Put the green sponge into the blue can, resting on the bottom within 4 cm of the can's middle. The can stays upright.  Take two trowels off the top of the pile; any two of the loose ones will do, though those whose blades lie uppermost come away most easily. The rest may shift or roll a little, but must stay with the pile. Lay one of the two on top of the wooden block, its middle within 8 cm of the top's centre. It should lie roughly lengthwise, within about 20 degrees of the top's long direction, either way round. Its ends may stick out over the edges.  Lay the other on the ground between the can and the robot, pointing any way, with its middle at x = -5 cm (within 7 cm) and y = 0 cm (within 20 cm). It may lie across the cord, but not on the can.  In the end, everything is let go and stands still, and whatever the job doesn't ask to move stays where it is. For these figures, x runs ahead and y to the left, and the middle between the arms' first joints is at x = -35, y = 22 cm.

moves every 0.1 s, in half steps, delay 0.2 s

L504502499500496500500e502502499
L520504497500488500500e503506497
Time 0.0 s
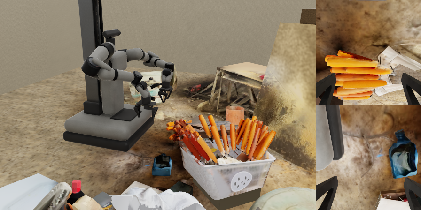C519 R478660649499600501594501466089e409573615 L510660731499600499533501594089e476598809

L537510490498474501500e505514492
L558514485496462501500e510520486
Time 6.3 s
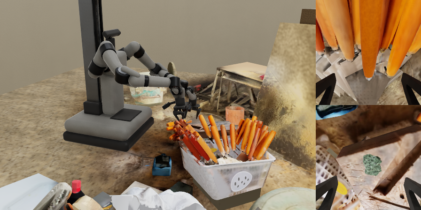C519 R533660641516598491530504595090e448587627 L555690725492600502409492540089e492613779

hold
R506530498500512500469 L498530501500500500460
R512560498502524499469 L495560504500502500460
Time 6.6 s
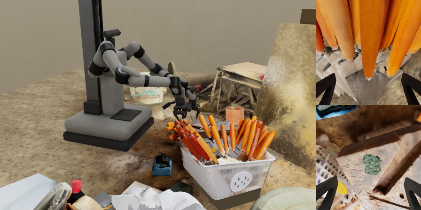C519 R533660641516598491530504595090e449587627 L555690725492600502409492540089e492613779

R509568501503526501482 L493566503500502500463
R496556501501512504500 L487550500499502503483
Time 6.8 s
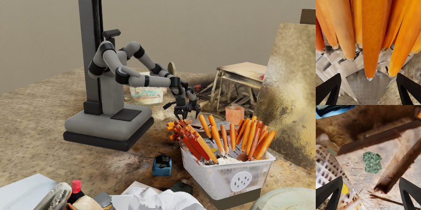C519 R535662640517598491535503594066e449588627 L556692725493600503409492540065e492614778

R499532498 L495526498
R500520500 L501512497
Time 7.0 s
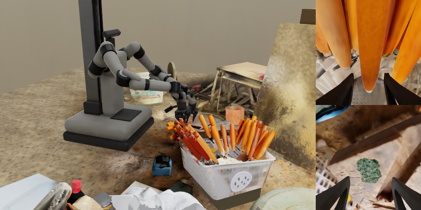C519 R536668640516598491541502591056e450591628 L554699726492600504409491540039e491616777

R501516504 L504508499
R500512504503502501463 L502506499499500498463
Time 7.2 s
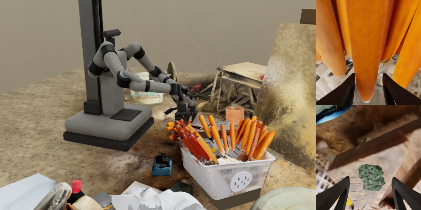C519 R536670639515598489542503591057e450593629 L554701726491600503409491541037e491618776

R499508503503502501463 L501502497499500498463e504492499
R499504503501500502478 L501500497499500498476e504492499
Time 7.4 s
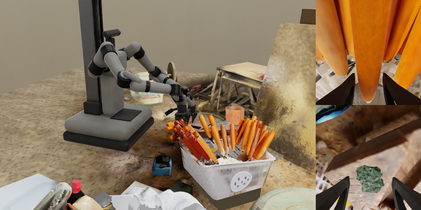C519 R536671640515598489542503591050e451593629 L554702726492600503409491541031e491618776

R497504503 L502502499499500498476
R497504503 L502502499497500499476
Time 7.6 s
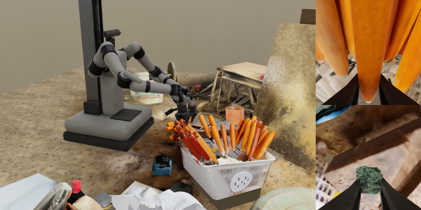C519 R536671640515598489542503591024e451593629 L555702726492600503409492541025e491617776

R498504501
R459476509500502500506 L502454499
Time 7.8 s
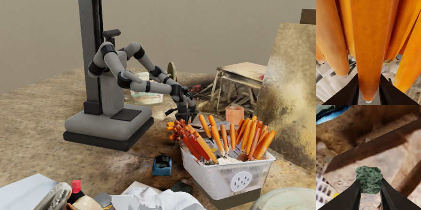C519 R536672640515598490542503591024e451593630 L555702726493600503409492541025e491617776

R421446517 L502406499
R403426508 L505372502
